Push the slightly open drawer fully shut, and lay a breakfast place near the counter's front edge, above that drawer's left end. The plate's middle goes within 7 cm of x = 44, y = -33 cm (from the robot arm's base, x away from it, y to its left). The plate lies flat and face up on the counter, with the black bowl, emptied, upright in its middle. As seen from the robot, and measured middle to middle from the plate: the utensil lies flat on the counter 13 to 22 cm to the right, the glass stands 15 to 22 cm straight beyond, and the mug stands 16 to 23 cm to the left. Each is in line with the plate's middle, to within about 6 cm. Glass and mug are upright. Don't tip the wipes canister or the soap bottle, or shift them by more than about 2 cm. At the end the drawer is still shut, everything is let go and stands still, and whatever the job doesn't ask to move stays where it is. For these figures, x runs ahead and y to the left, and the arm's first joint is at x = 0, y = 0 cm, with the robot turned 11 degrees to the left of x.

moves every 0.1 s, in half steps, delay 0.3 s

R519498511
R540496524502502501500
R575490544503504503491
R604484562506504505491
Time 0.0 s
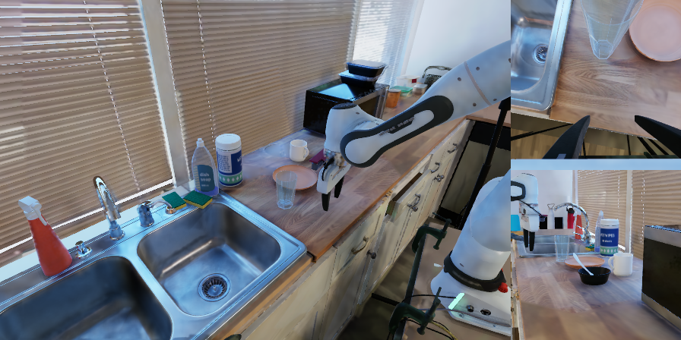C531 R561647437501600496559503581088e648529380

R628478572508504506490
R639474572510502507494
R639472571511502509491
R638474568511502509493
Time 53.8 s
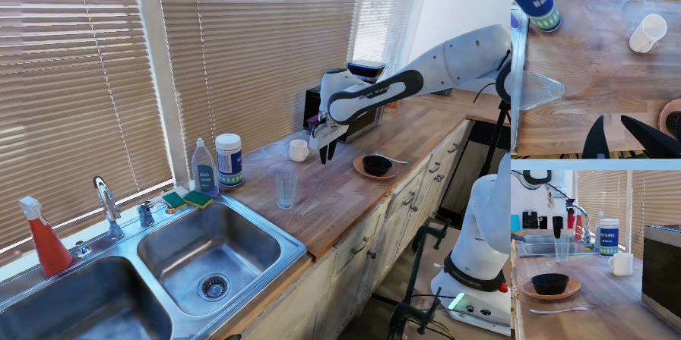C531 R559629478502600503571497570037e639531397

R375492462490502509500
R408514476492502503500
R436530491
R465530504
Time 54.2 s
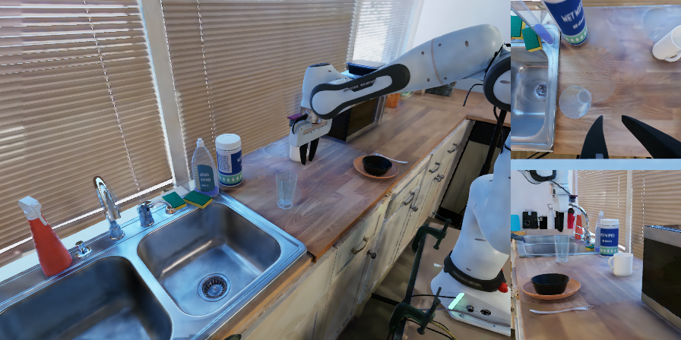C531 R538624469495600496571506571037e632533398

R481520509
R486508511
R489502510
R491500509
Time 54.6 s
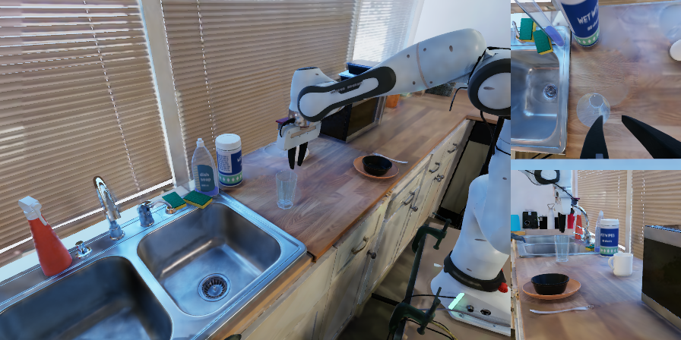C531 R532628466495600494571508570037e626534399

R491502509
R494504508
R495504506
R498504505
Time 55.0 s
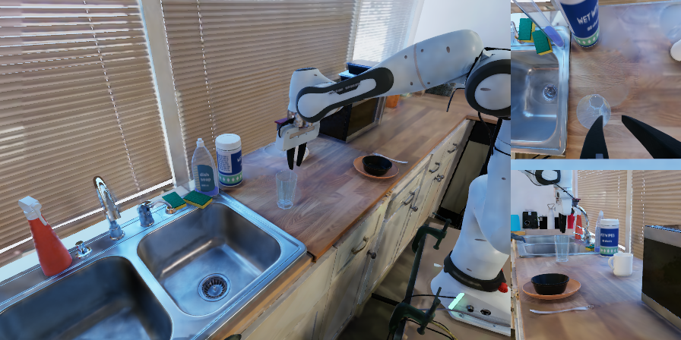C531 R531628466495600494571508570037e625535400

R498502504
hold
hold
hold
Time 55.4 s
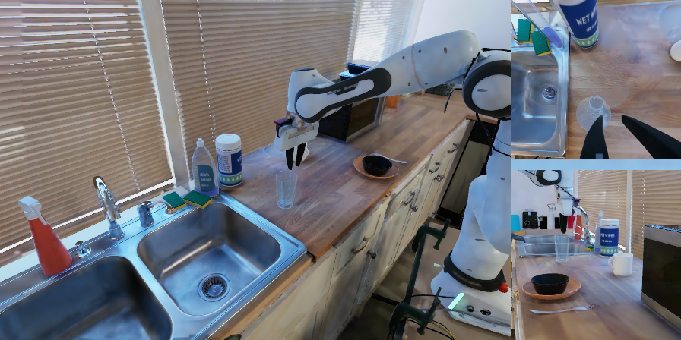C531 R530628467495600494571507570037e625535400

hold
R498516499
R496530498
R496544498
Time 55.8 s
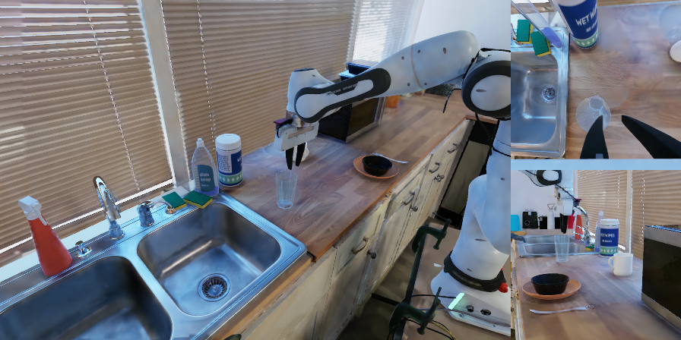C531 R530628467495600494571507570037e624535400

R496552498
R499556497
R500554496
R502548495
R503542493
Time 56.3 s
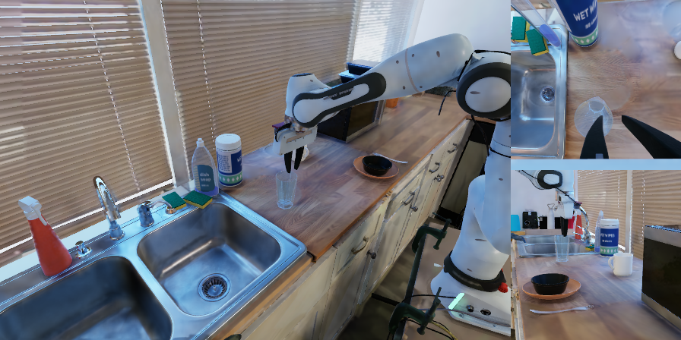C531 R529634468496600494572507569037e622536401

R503528493
R506516492
R506506492501496503492
R506502492501496503492
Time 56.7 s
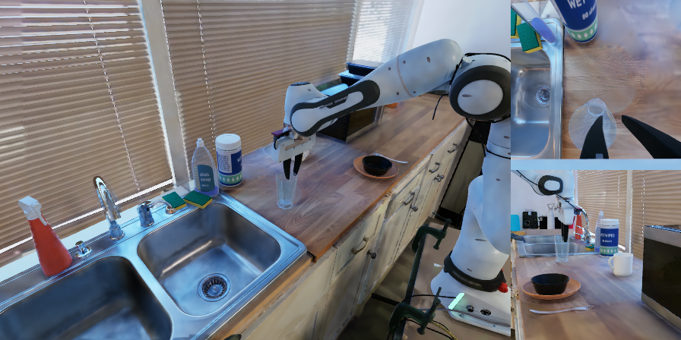C531 R529640468496600494572507569037e620537402

R509502491501496503488
R509502491501496503491
R509502491501496503475
R509502491501496503478
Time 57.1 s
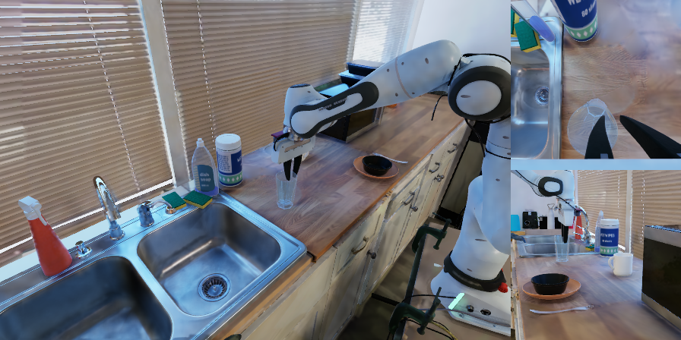C531 R529641468496600494572507569026e619537402

R509502491501496503493
R510502491501496503495
R510502491501496503495
R510502493500498500495
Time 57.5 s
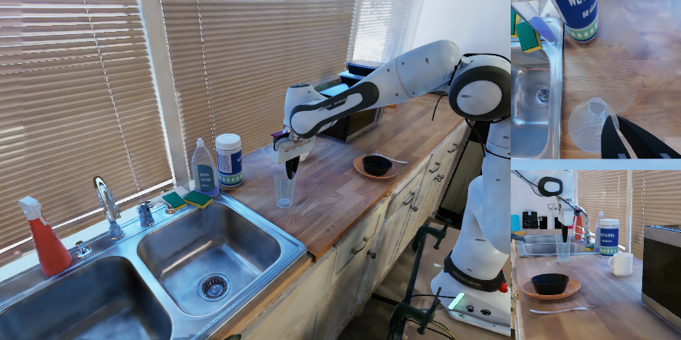C531 R529641467496600495572507569006e620537402

R512488499
R515476506
R519460517
R524446526
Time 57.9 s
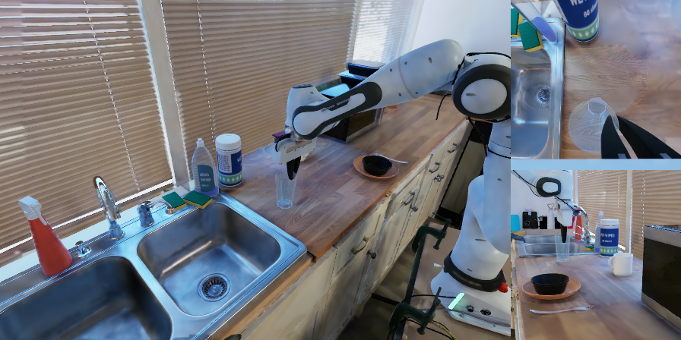C531 R529641466494600495572508569006e621536401

R524436530
R523430532
R513440525
R504454519
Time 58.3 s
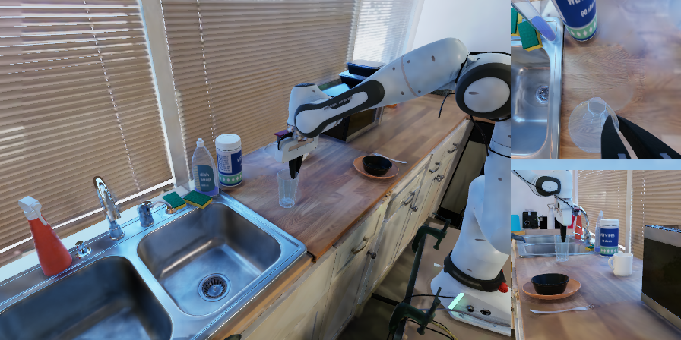C531 R532638468495600494572508569006e623536401

R500466515
R496472514
R496474514
R496474514
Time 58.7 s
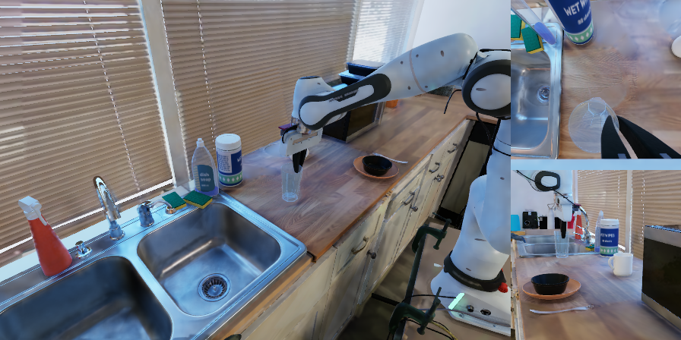C531 R534634469494600494571508569006e625535401

R495476515
R496482514
R498492510
R499502506
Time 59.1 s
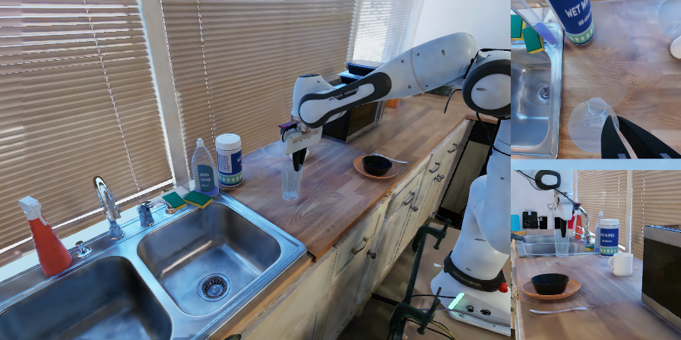C531 R534632470495600494571508570006e626535401

R499506502
R497508501
R497506501
R497504501
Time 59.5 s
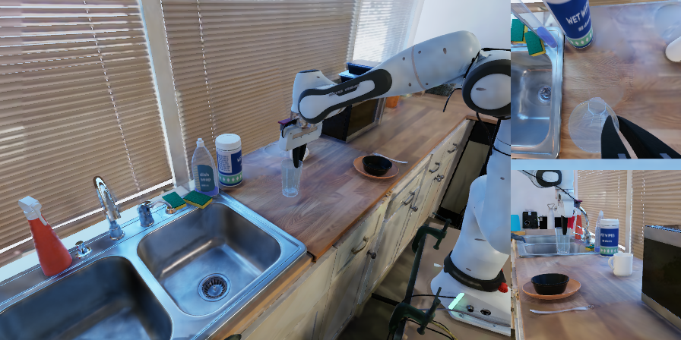C531 R534630471495600495571507570006e625535401

hold
hold
hold
hold
